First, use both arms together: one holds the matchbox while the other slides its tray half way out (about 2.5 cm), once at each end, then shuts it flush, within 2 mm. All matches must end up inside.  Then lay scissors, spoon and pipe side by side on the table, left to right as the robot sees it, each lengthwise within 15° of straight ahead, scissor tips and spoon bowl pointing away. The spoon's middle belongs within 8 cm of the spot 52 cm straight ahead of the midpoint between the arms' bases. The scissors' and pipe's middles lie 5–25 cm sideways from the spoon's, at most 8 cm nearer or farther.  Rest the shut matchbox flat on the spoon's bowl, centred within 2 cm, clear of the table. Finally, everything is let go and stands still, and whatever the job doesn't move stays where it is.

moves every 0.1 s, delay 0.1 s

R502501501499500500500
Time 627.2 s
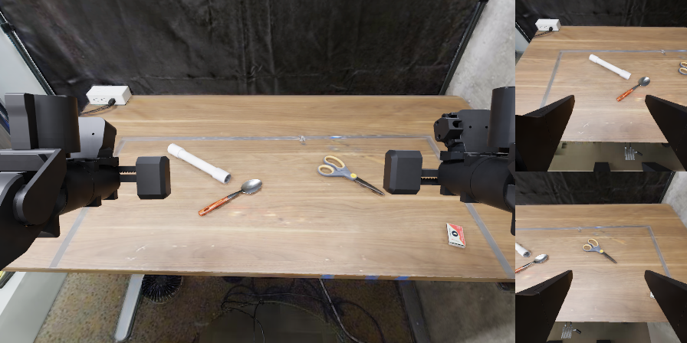C548 R563587333500564577600502498086 L439589335501564577600499499087

R506505506496502500500
R513511512493503499500
R519516516489504499500
R525522520486505499500
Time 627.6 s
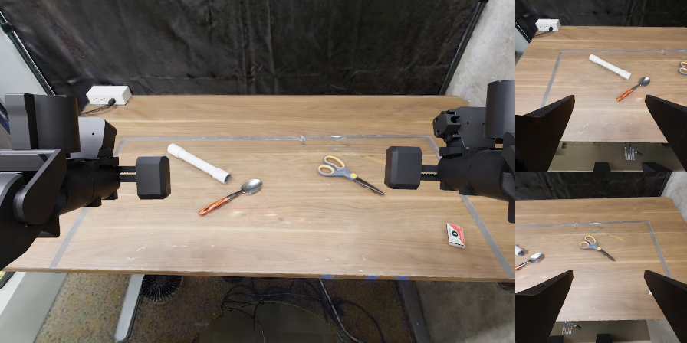C548 R567590336502570572600502495086 L439589335501564577600499499086

R531528522483506500500
R537534522481507500500
R541540520479507501500
R544544517479508502500
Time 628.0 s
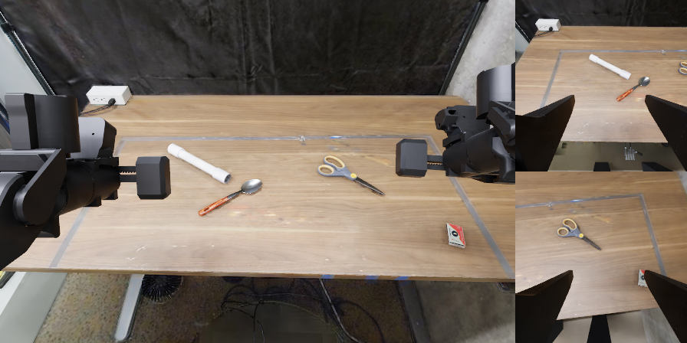C548 R582605345508587549599499485086 L439589335501564577600499499086

R546548513479508504500
R546550507480508504500
R544551502480507505500
R541550497481506506500
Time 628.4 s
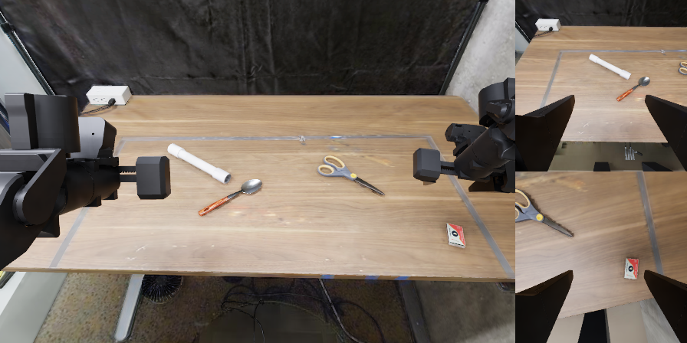C548 R600625348507598521597499475086 L439589335501564577600499499086

R537546493484506507500
R532541491486506506500
R525535491488504505500
R517526492492503504500
